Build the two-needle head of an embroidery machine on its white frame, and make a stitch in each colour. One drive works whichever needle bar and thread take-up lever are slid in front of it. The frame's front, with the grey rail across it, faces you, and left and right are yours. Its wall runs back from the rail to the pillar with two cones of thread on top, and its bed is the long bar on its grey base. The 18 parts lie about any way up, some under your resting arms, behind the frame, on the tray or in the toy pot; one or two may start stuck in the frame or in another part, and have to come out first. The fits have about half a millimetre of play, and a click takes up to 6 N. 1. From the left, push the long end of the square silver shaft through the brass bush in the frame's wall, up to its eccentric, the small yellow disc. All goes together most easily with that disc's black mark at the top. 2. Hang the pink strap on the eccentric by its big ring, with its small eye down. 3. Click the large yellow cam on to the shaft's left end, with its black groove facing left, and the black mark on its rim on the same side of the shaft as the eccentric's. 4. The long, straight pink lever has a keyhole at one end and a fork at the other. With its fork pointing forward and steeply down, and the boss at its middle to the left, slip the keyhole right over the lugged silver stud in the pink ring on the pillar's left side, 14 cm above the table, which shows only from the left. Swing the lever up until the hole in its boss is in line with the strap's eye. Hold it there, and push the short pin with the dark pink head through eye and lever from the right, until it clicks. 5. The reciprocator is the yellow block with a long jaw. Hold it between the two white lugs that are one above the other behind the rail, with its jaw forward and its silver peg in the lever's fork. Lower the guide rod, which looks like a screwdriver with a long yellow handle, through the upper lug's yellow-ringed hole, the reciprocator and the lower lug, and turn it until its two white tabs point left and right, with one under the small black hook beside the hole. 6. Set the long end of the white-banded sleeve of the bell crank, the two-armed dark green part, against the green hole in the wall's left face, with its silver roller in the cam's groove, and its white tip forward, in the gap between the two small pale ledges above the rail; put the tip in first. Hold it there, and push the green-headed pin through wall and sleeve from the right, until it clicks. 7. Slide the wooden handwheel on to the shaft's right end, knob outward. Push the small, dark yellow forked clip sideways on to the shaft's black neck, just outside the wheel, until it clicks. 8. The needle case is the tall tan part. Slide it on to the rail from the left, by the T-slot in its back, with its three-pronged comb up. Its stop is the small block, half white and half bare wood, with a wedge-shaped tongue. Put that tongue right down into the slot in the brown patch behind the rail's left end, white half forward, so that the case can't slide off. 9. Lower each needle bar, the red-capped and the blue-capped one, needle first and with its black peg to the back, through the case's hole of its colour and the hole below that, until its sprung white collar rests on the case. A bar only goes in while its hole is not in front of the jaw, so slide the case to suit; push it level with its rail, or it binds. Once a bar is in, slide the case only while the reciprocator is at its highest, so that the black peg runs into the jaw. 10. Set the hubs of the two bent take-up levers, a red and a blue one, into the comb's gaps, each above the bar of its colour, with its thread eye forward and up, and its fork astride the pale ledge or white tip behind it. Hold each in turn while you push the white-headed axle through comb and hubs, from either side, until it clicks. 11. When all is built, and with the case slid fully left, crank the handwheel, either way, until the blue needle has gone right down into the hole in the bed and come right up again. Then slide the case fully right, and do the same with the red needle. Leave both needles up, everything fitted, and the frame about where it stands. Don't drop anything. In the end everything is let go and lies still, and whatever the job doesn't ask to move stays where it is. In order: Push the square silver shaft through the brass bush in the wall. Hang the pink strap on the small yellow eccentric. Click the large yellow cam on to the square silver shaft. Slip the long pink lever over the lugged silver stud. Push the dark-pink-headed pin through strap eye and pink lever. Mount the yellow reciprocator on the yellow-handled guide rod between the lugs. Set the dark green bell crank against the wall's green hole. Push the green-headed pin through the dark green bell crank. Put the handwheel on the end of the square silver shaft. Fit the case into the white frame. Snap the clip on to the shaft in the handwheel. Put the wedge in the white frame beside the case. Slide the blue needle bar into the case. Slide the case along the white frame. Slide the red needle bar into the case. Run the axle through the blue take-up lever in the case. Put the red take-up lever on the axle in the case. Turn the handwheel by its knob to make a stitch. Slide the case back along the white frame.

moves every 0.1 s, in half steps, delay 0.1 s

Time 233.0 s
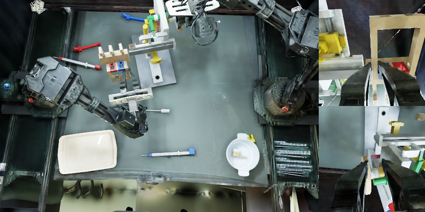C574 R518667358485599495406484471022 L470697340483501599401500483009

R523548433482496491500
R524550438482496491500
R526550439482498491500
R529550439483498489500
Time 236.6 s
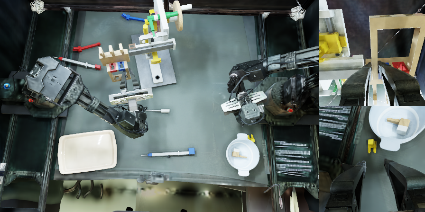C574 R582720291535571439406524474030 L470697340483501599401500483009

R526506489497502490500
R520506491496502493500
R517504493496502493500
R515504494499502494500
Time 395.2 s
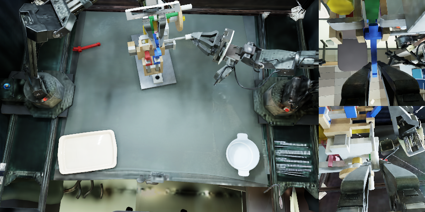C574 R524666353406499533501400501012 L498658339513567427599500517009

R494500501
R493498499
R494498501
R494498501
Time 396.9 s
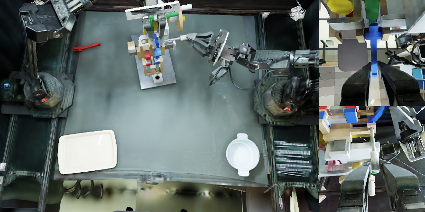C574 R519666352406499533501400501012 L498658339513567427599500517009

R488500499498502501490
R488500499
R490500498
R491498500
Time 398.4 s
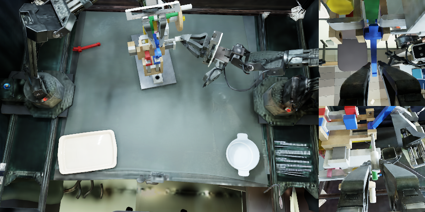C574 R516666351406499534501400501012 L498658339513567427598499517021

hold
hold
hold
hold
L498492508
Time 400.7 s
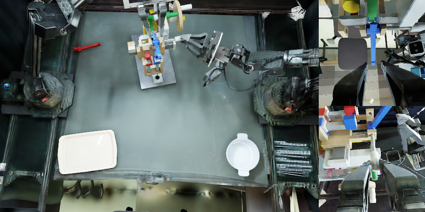C574 R516666351406499534501400501012 L494653347513568428598503520022

L430490555504468516500
L444496539504474512500
L446504535503472514500
L444514534504468516500
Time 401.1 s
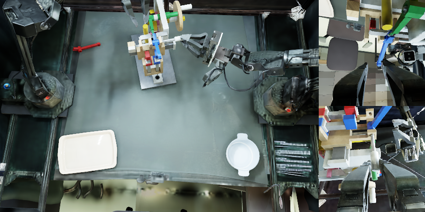C574 R516666351406499534501400501012 L484652355520570432592510538022

L441524538503462519500
L442530540506462520500
L447540537506462520500
L451546535504460520500
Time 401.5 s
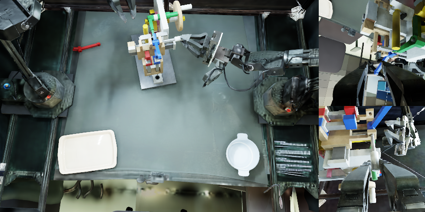C574 R516666351406499534501400501012 L474657362527575439580518558022

L452554534504460520500
L453558536506460520500
L455562535509462520500
L454566533507462521500
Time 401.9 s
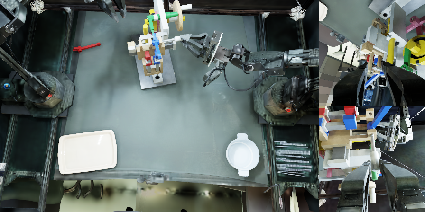C574 R516666351406499534501400501012 L467665369532580450560524576022

L456570532509464520500
L454574533509464520500
L468554521506476515500
L467552522505476513500
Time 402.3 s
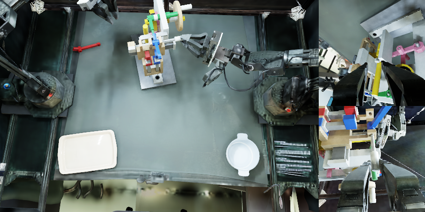C574 R516666351406499534501400501012 L460676374533586460541525588022

L460562523507472517500
L464554521507476514500
L463558520507478514500
L457564521508474516500
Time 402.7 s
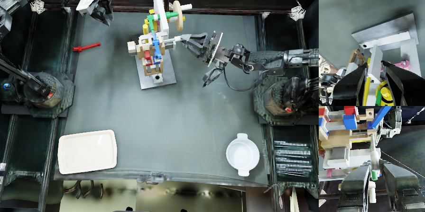C574 R516666351406499534501400501012 L456683377532589468527524593022

L458560520506476515500
L457560521507478514500
L451568519508476516500
L452564516510478515500
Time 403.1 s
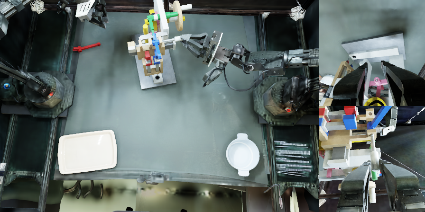C574 R516666351406499534501400501012 L449692381530593477511520597022

L449566515510478515500
L446568513510478515500
L444570514510478515500
L441570509510480515500
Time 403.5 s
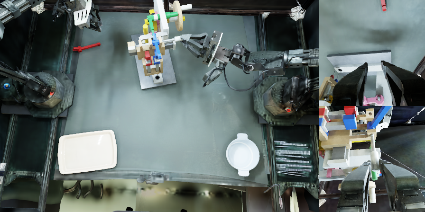C574 R516666351406499534501400501012 L440703385525596489493513599022

L435570505511480517500
L437568501508482516500
L453550500507488512500
L459544495503492510500
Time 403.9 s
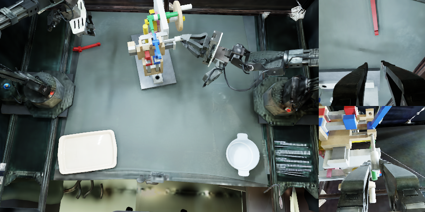C574 R516666351406499534501400501012 L432713386519598499481505598022

L460540489503492510500
L462538488502492508500
L468534490502494508500
L470530491501496506500
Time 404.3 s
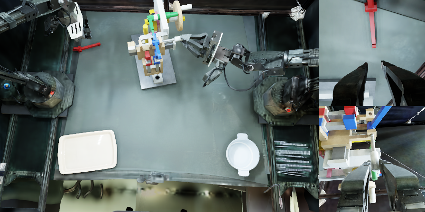C574 R516666351406499534501400501012 L427717386517599502476502597022

L475526491499498507500
L477524490499498507500
L479524491499498507500
L479524491
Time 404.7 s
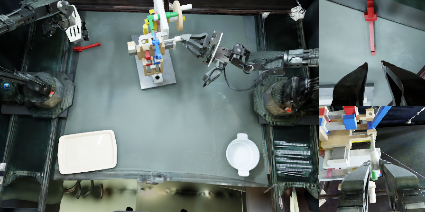C574 R516666351406499534501400501012 L424719385515599504474500597022

L478524489498498505500
L482520491
L486516491
L489514492
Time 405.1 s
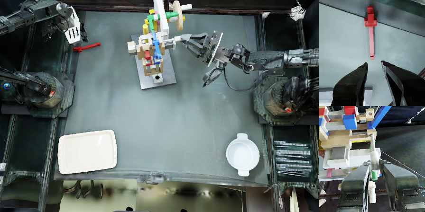C574 R516666351406499534501400501012 L423721385514599505472499596022

L491514491
L492512493
L492512493
L492512493
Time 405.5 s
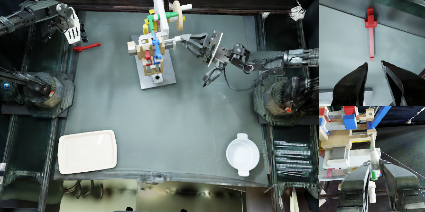C574 R516666351406499534501400501012 L422721385513599505472499596022

L495508496
L498504496
hold
hold
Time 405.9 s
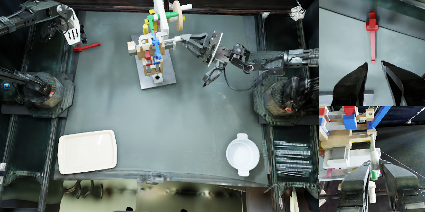C574 R516666351406499534501400501012 L421723384512599504473500596022

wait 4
L502520504
L506538503
L505536502
L504532500
L504530500
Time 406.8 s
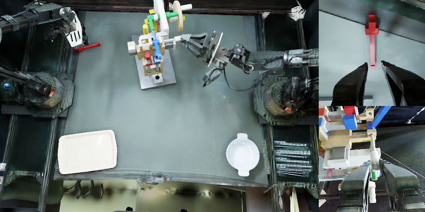C574 R516666351406499534501400501012 L422728385512599504471500596022

L504526500
L506522499
L504520498
L505518497
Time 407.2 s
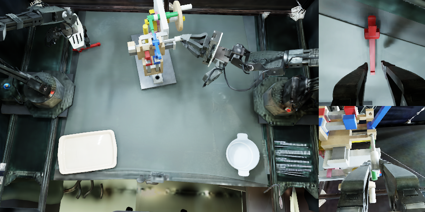C574 R516666351406499534501400501012 L422732385512599504471500596022

L505516497
L505516497
L504514495
L504510495
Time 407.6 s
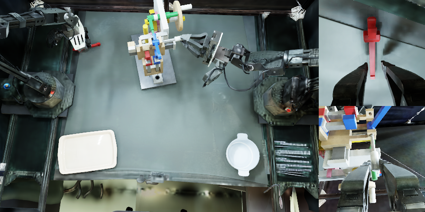C574 R516666351406499534501400501012 L422735386512599504471500596022

L503506494
L504504495
L503502496500502500479
L503502496500502500479
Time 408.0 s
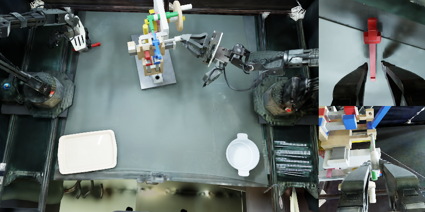C574 R516666351406499534501400501012 L422736385512599504471500596010

L503500496500502500491
L504500498500502500493
L501500497500502500493
L500500500500500500493
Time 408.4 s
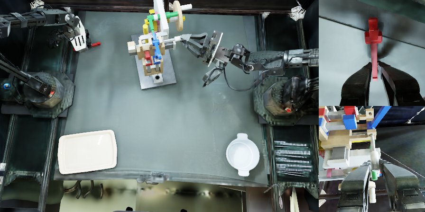C574 R516666351406499534501400501012 L423736385512599504472500596009

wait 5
L500486500
L500472500
L501460502
L502454508
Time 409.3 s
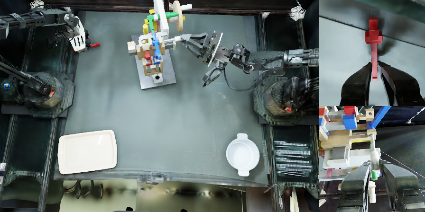C574 R516666351406499534501400501012 L422733384512599502472501596009

L504466512
L505480513
L504488512
L505490513
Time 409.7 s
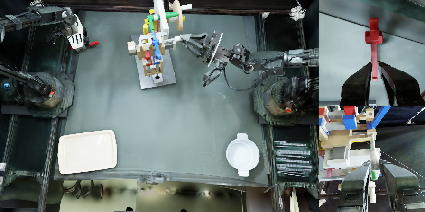C574 R516666351406499534501400501012 L422730383512599502473501596009

L505490513
L505490513
L503492510
L501496506
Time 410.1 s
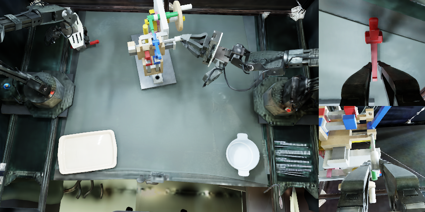C574 R516666351406499534501400501012 L423729384512599503472500596009

hold
hold
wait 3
L508464473498508496493
L515428447494516494493
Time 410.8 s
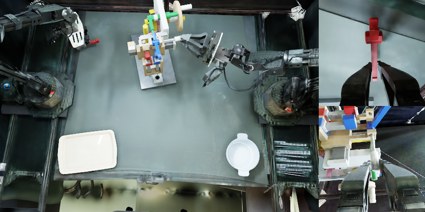C574 R516666351406499534501400501012 L423727384513599504472500596009

L532404431494526489493
L543402427493530488493
L556404430492534484493
L562406433492536484493
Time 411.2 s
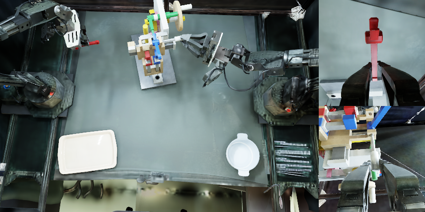C574 R516666351406499534501400501012 L428712374519598499486504599009

L570408436492536484493
L574410438491536482493
L575412437491538482493
L575412437491538482493
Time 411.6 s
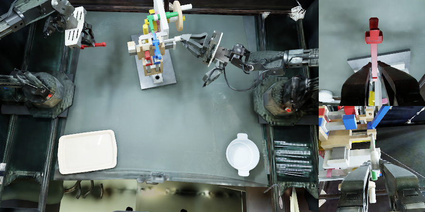C574 R516666351406499534501400501012 L441694362528595488510509599009

L579414436491540482493
L580418433491540482493
L580420433491542482493
L577424432489542483493
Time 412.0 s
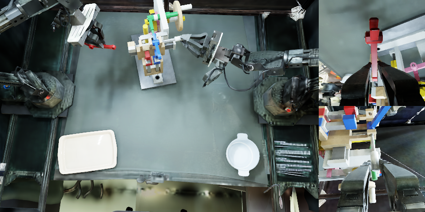C574 R516666351406499534501400501012 L455679352534591477534511593009

L574428431490542485493
L574432429490542485493
L571438429490542485493
L569442430488544486493
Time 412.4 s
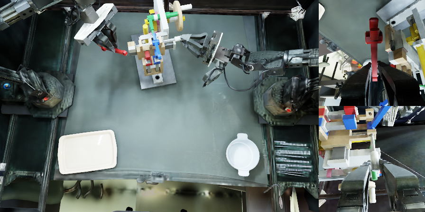C574 R516666351406499534501400501012 L467667341535586463557512581009

L563450435489542488493
L559456437489540488493
L542472455493528490493
L538476457493530490493
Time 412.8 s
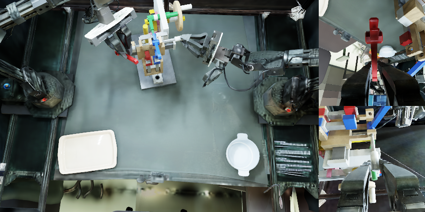C574 R516666351406499534501400501012 L477660331530582451574512566009

L545476456492534489493
L533482464494526492493
L532484467493528490493
L534486471493532488493
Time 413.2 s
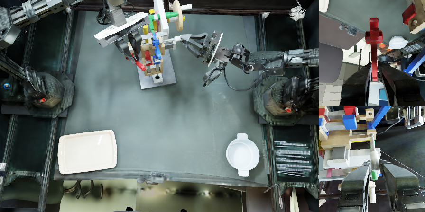C574 R516666351406499534501400501012 L483658326526579444584510553009

L528490476494528489493
L525498482495530491493
L526500489494532489493
L519500490494526492493
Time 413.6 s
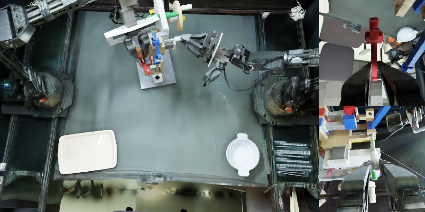C574 R516666351406499534501400501012 L489658324519577438593506536009

L512500498494520494493
L508500502496516493493
L506500506496516493493
L506500511496514493493
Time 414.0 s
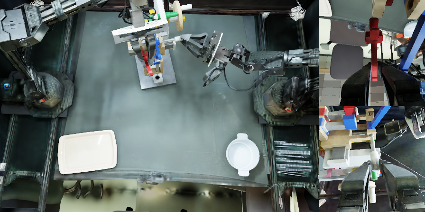C574 R516666351406499534501400501012 L490659324514575435596505526009

L505500513496512493493
L506500515496510493493
L503498510497506495493
L500494504498504496493
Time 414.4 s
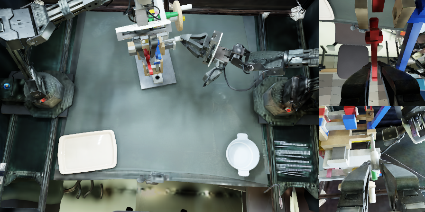C574 R516666351406499534501400501012 L491661326511574433598503519009

L499492503
L501492502
L501492502
L501492502
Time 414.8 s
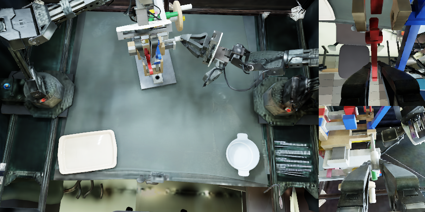C574 R516666351406499534501400501012 L491661326510574433598503518009

L499494503
L499494503
L498496501
hold
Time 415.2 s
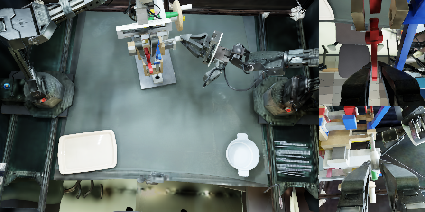C574 R516666351406499534501400501012 L491660327511573433598502518009

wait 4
L498498505
L499498514
L499498519
L501498522
L501500520
